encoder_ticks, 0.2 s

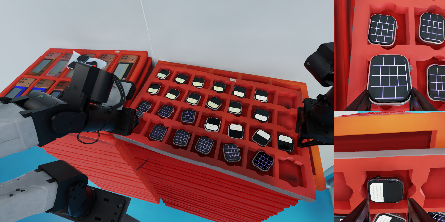R joints 21 103 61 -46 -4 116, 284 -184 23, 0 8 -100, -100 7 0, 39. L joints -14 49 21 -28 -6 -9, 225 268 67, 57 -5 -82, -7 -100 1, 39. Camera -19 30 465, 57 27 -77, 27 -95 -14
2291,3223,2741,1527,1998,3366,39,1884,2603,2287,1734,1985,1947,39

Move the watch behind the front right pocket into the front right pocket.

2290,3222,2742,1527,1995,3365,39,1882,2602,2287,1731,1978,1944,29
